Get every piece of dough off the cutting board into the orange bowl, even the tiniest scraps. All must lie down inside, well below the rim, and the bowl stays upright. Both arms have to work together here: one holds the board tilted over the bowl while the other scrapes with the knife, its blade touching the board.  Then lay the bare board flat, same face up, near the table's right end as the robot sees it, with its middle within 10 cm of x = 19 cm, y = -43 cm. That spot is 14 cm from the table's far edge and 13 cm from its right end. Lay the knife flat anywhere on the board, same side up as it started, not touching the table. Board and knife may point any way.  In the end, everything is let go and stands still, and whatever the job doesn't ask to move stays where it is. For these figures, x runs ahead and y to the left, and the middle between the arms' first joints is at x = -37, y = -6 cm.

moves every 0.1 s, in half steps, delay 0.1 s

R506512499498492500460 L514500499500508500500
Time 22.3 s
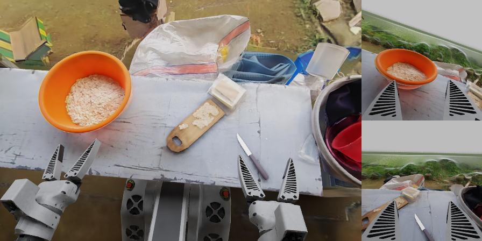C569 R555642281508534594600498492119e519604120 L426644292506534594595470504119e424605128

R510524499496486500460 L528500499500516502500
R514538499494478501460 L546500500502526502500e422506509
R518546498494472499471 L558498499502534502500e403510515
R522554500492470499480 L564502496503538506500
R522556502492468499500e603548529 L570502498502540504500
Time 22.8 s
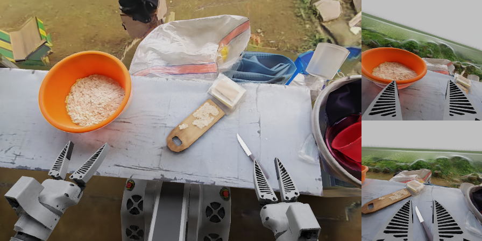C569 R559651279492539592599497510047e529612123 L435644291524533591595472485120e412606130

R522556502492466499500e607540531 L570502498500540504500
R522556502492466499500 L570502500501540506500
R522554504494470499500 L572504500501540506500
R521552506496474498500 L570506502501540508500e417532578
R518546504496480500500 L569510504499536510500e418532590
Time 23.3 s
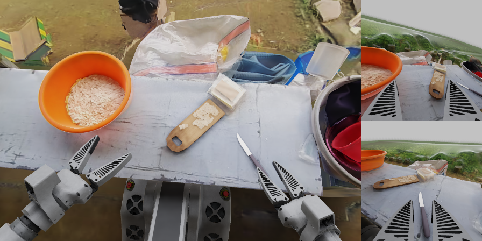C569 R564667278467546582593499538045e551620131 L453645290553534578585475453120e394614143

R516540505498484498500 L569514504499536512500
R512526505500488498500 L569520506497530514500
R508520503498490500500 L563526510495526516500
R504510504 L557532513496520518500
R501502506 L552536517496514522500
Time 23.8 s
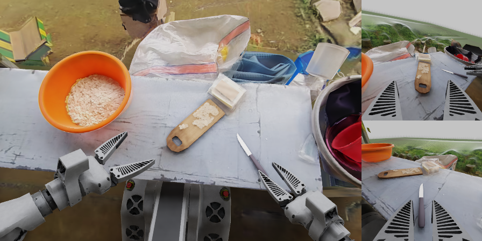C569 R567675278458549576587500548045e560623137 L471651291567544559572482433120e379623168

R496498504 L546540520494510525500
R496498502 L542540524494508525500e504532636
L541538526494506525500e503516642
L537540529494504527500
L514520527500502518500
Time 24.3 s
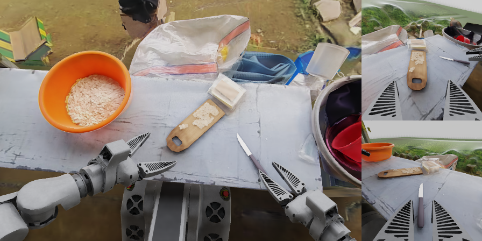C569 R567675278457549576587500549045e561624138 L485663292562561549568489428120e378630199

L509524529500500518500e487470600
L518532520498500518500
L511522533500500518500
L508508521501500510500e500476564
L504504524503500508500
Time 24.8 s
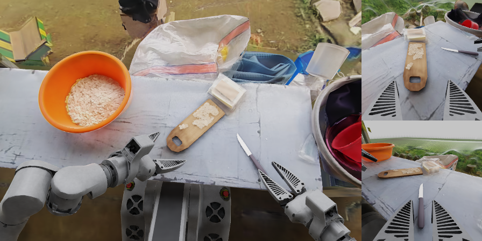C569 R567675278457549576587500549045e561624138 L491671295553571546568496427120e379626222

L509512513499500508500
L513512511499500508500
L513508509499500506500e502476546
L509506507499500506500e492466545
L496498520
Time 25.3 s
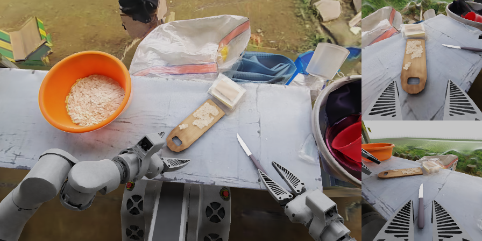C569 R567675278457549576587500549045e561624138 L494675296549575544568499426120e381623232

L499498514
L505504506500500502500e492474527
L507508505498500504500e491466537
L498502518
L499498514
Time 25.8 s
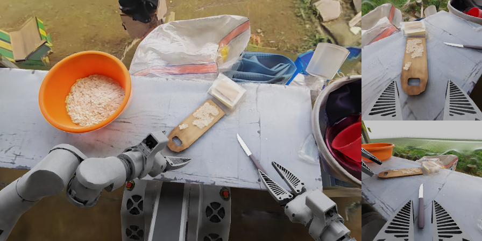C569 R567675278457549576587500549045e561624138 L495676297547577543568500426120e380618239

L500500504e495480516
L500500504e493480517
L497494508
L498496502
hold
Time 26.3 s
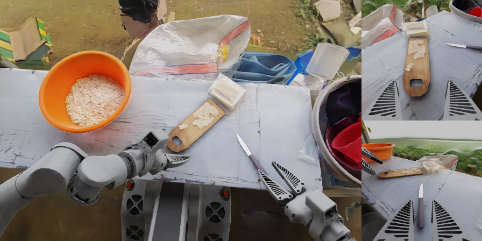C569 R567675278457549576587500549045e561624138 L495676298546577544568501427120e380615242

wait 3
R495510509 L505506508500502502500
R487520517 L505516516
R492530519 L504524522e498480518
R495532516 L504526520e494474521
R499524512 L495512529
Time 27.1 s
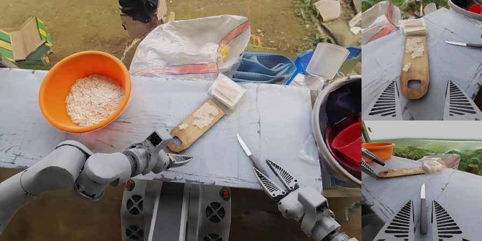C569 R563679281456548576587501549045e561625140 L497680300546578543567501426120e380613244

R503520508 L494512521
R506520503 L495518512
R506520501 L495518510e493486507
R506514501 L497512506e493482509
R506510499 L493504515
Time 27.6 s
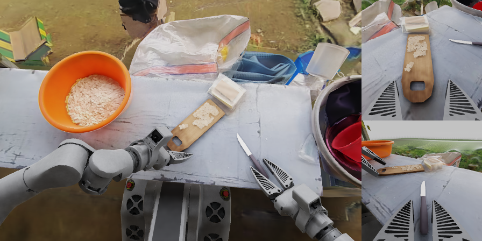C569 R563684283457548576587501549045e560627142 L496684303546578543567501426120e379611246

R506510499 L493508511
R504512500 L495512507
R504510500 L494512505
R506506499 L494512503
R506506499 L494512503
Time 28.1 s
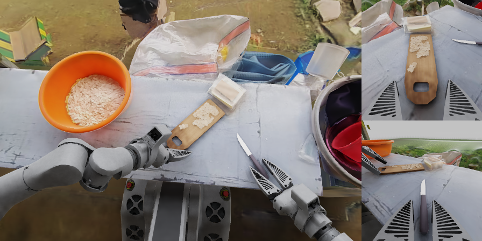C569 R563685283456548576587500549045e560627142 L496685305546577544567502426120e379609246

R506506499 L496510500
R506504499 L496506500
R506504499 L498504500e496492502
R504504500 L498504500
R504504500 L497500506
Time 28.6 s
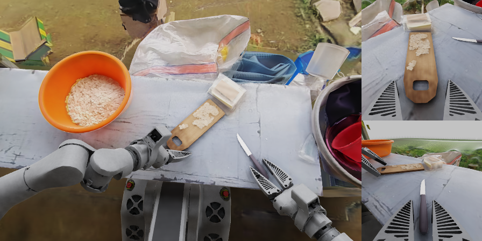C569 R563685283457548576587500549045e560628142 L495686304546577543567501426120e379609246

R506504499 L496500504
R506504499
R504504500
R504504500
R506504499
R506504499
R506504497
R504504498
R504504500500502498460 L500502500500500500460
R506504499500502498460 L500502500500500500460
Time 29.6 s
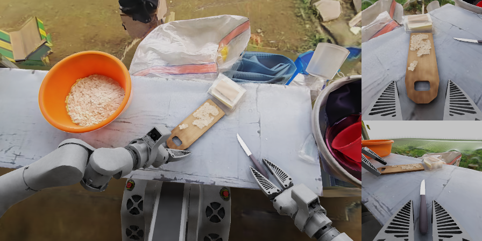C569 R563685283457548576587500549035e560628142 L495686305546577544567502426109e378609246

R504506498500500498476 L500500500500500500460
R504506496500500498486 L500500500500500500460
R504506496498500498486 L500500500500500500460
R504506496498500498486 L500500500500500500460
R504506496
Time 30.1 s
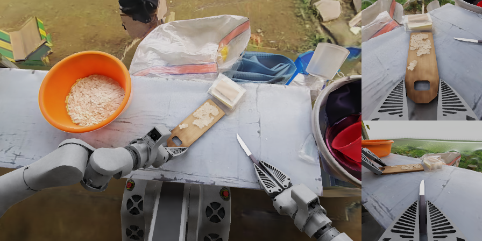C569 R563685283457548577587500549015e560628142 L495686305546577544567502426080e378608246

R506506495
R506506495
R504506496
R504506496
R506506495
R506506495
R506506495
R506506495
R506506495
R504506498
R504504498
R504504498
R504504498
R504504498
R504504498
R502504498
R502504498
R502504498
R502504498
R502504498
R502490498 L500484496
R502478498 L501470494
R494460501 L500450496
R488448505 L498438496
R475444508501498506490 L491432509502504500490
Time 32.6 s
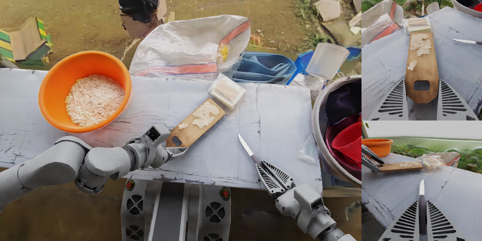C569 R564681282458550576587499549015e561626141 L495680303546578543568501426080e378606247

R463442511499496508490 L484434522502506500490
R453440514497494506490 L477436532502508500490e476432518
R449440515497494506490 L473440537502508502490e476426518
R445440519497494508490 L466438549504506502490
R446438521497494508490 L468440547502508500490
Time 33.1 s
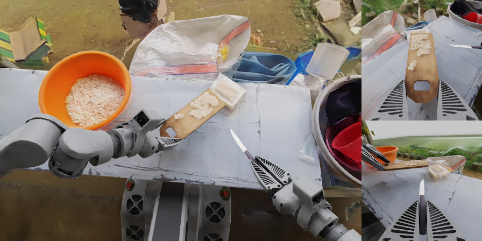C569 R556670284454550573586505551015e564625141 L491666307548578540564501423080e374595251

R446438523497492508490 L466448545502508502490
R444440523497492508490 L460452548502508502490e482436502
R444440523499494508490 L456456546502506502490e480432498
R442440523499494508490 L449452557504504502490
R442442523497492508490 L449460555502504502490
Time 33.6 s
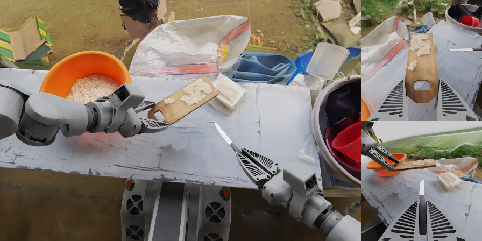C569 R541657288446551567582515555015e570628151 L482653318551578536557501418079e369580251

R442440523497492508490 L446468547500504502490
R442440523499492508490 L444472545500504502490e485450487
R440442521499492508490 L444474545500504502490e485450485
R438444522497492508490 L443464553504504500490
R438444522497492508490e516512589 L442470549
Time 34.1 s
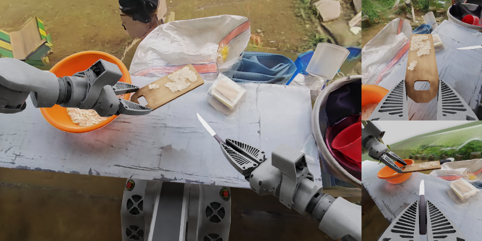C569 R528645292439550561578524558015e574633168 L469647329552579533552501415079e366570249

R438442522499494508490e510510591 L442480543502502500490
R442448521497496508490 L442482543500502502490
R438448522497496510490 L444482543500502500490
R444454525497496508490e534480563 L444482543502502500490
R442456523497496508490e529480558 L439484542502504500490
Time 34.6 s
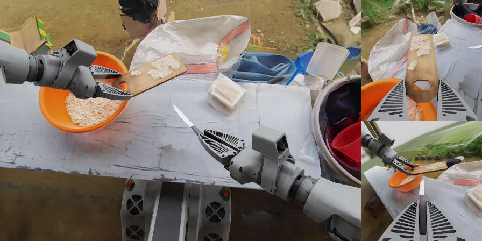C569 R514636295433548556573533559015e577635186 L455644338552579531550501414079e365565247

R444456525497498510490 L441484541
R440454523495500512490 L439482540500502502490
R438454524495500512490e545460530 L439484536
R438458524495500512490e550454524 L443480535502504500490
R440466521495500510490 L441482531500506500490
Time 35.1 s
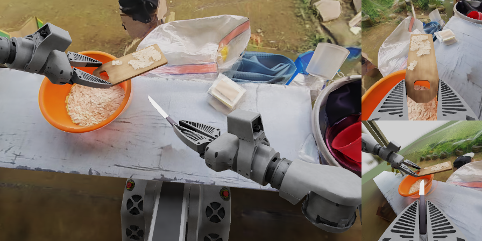C569 R496627299426545551568546558015e584629198 L438641348552580529548501412079e365562248

R438464522495502512490 L438482528500506502490
R436460522495502514490 L440478527
R434462520493502517490e490500543 L440478521500504502490
R432462520493502517490 L437478518500506502490
R432464520493504517490 L439474512500508502490
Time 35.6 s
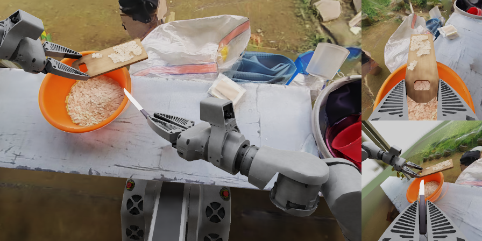C569 R481623303423541549563556554015e586627205 L423638353552581527545501410079e366560249

R430464520493504517490 L438476506500506502490
R427466517492504519490 L442474501500506502490
R427466517492504519490 L443476495498506502490
R425470515492504519490 L447458497502506500490
R427472517492504519490 L448436505508506501490
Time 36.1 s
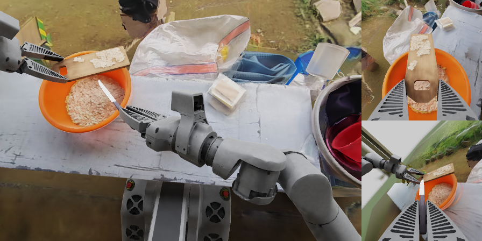C569 R462619307420534548557569545015e575632213 L405638350551584519539497408079e369553252

R427476517492506519490 L452436502508506501490
R427478517490506519490 L458440502506504501490
R427480515490506519490 L462440503506504503490
R429480516489508517490 L468448499507504505490
R427482515490506519490 L471454495505502506490
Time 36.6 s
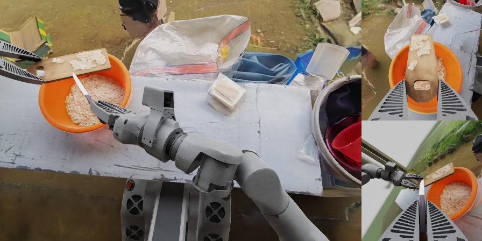C569 R445617311418528550548580536015e560638216 L392631346549585517536498407078e374538253

R427480515490506519490 L472468484501500506490
R427484513490506519490 L474470484501498508490
R425484511490506519490 L480476480501498506490
R424488509488506519490 L478486474499496506490
R426488509488506519490 L480490474499494508490
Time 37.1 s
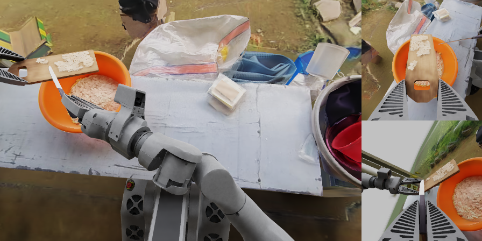C569 R427616315418521553539589526015e543642215 L385625341543588517537500407078e373531248

R427488511488506519490 L484490475499492508490
R426490509490506519490 L486488477501494506490e491474467
R426492507489506517490 L488488479501494506490e495476470
R428494506487506517490 L493478487503496506490
R454490504493504513490 L497486492
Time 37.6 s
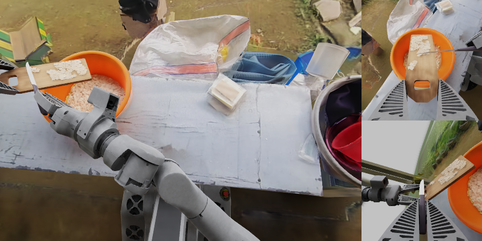C569 R411616317418515556528594516015e529643212 L381625334537591517542500409078e370527241

R462496501495502510490 L495494492500496504490
R460500500495502509490 L493498491498496504490
R458502498495502509490 L495496490498496504490
R472496499497502506490 L495498492
R480502496 L495498494
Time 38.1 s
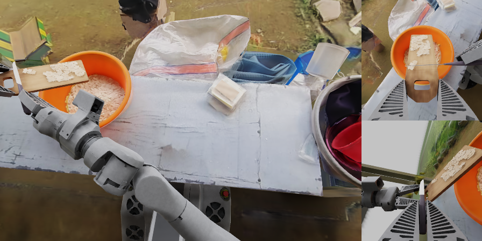C569 R400617318419511557521597511015e520641209 L379623331533593518545501411078e369525237

R482504496498500504490 L495500494
R483504493 L495500494500498502490
R486504495 L495500494
R488502495 L498498496
R492498497 L498500496500498502490
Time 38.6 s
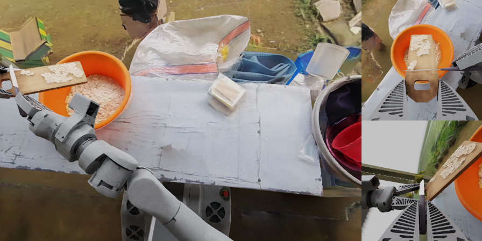C569 R396620318419511557520598510015e518641208 L379623330532593518546502411078e368525235

R491498495 L496500496
R490500495 L495500494498498502490
R490502495 L495500494
R493500495 L497500494
R496496496 L498500496
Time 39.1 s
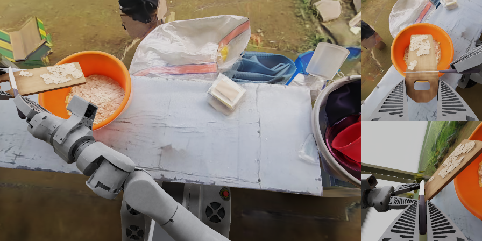C569 R395621317419511557520598510015e518641208 L378623329531593518547502412078e368525234

R496494498
R498494498
R498492498
R498494498
R498494498
R498494498
R498494498
R498494498
R498494498
R498496498
R498496498
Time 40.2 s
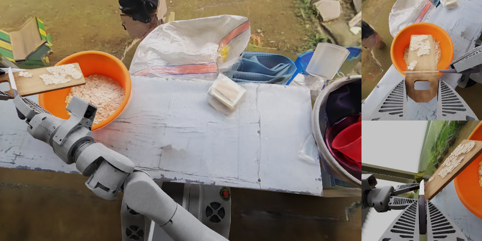C569 R394621317419510557519598510015e517641207 L378623329530594518547502412078e368525234

R498496498
hold
R494506499494502505490
R490514499491502509490
R490518497492500505490
R494514497
R498506498
R498506498
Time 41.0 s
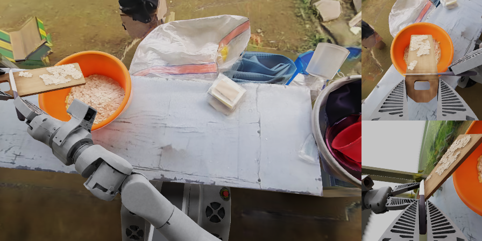C569 R393623316419510558517598506015e516641206 L378623329530594518547502412078e368525234

R502506502
R508506503
R515510507
R519510510
R523514512
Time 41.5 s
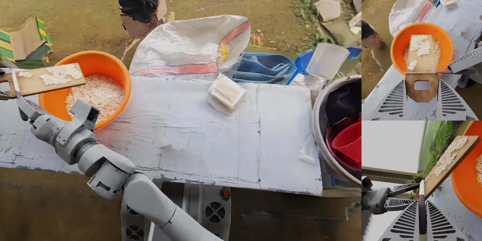C569 R394624317419510558516599506015e517641206 L378623329530594518547502412078e368525234

R527516514
R534522517
R538526519
R540528519
R540530519
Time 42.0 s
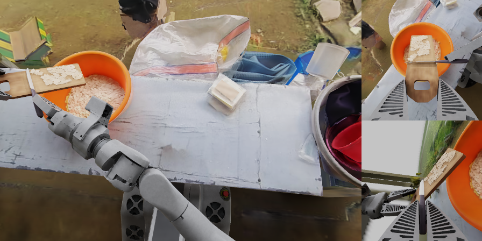C569 R402629321419510558516599506015e522643207 L378623329530594518547502412078e368525234

R540532519
R540534519
R538534519
R538532521
R540530521
